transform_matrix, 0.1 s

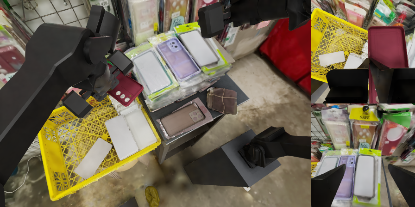R 352 -291 486, 77 0 -63, 0 -100 1, 86. L 361 50 365, 37 3 -93, 38 -92 12, 0. Camera 80 31 752, 40 -21 -89, -47 -88 0
right matrix: 0.634 -0.001 0.773 0.352 0.004 -1.000 -0.005 -0.291 0.773 0.006 -0.634 0.486; gripper: 0.086
left matrix: 0.851 0.376 0.365 0.361 0.393 -0.919 0.031 0.050 0.347 0.118 -0.930 0.365; gripper: 0.000

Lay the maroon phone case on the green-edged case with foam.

right matrix: 0.633 -0.002 0.774 0.352 0.004 -1.000 -0.006 -0.292 0.774 0.006 -0.633 0.486
left matrix: 0.894 0.169 0.415 0.384 0.213 -0.975 -0.061 -0.009 0.394 0.143 -0.908 0.365
